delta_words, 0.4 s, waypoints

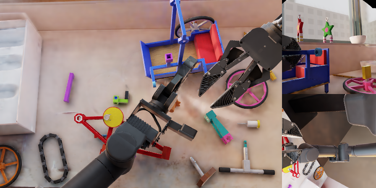R 97 576 194, -68 50 -54, -69 -19 70, 28. L 96 796 367, 59 -2 81, -1 100 4, 10. Camera 909, -6 94 33, 100 6 0

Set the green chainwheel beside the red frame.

R right 0 open 1 L left 1 away 1 tipaway 0 open 11
